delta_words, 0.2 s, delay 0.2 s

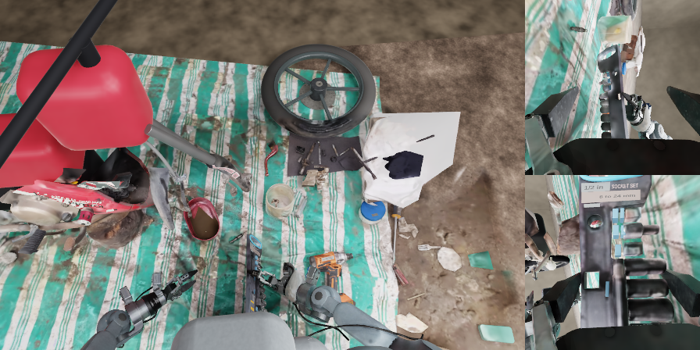R -56 1372 271, -78 50 36, 47 86 -18, 94. L -252 1302 260, 78 26 57, 22 -96 15, 101. Camera 1485, -2 90 44, 100 2 0

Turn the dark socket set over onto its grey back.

R right 43 down 15 near 10 tipaway 7 ccw 5 tipright 26 close 41 L left 17 down 9 near 5 tipleft 4
